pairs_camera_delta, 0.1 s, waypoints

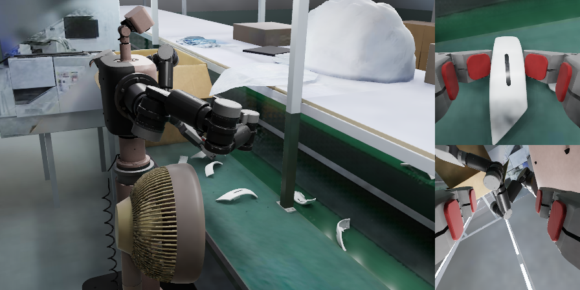R -128 -143 1799, -51 -35 78, -73 -30 -61, 105. L -16 45 2304, 61 54 59, 32 51 -80, 14. Camera 867, 0 -94 -34

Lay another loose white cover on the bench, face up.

R: position x=-1 y=-1 z=+0 rotation rx=+0.2 ry=+0.2 rz=+0.1 grip=+1 | L: position x=+2 y=+1 z=+4 rotation rx=+0.2 ry=-0.1 rz=-0.2 grip=-11
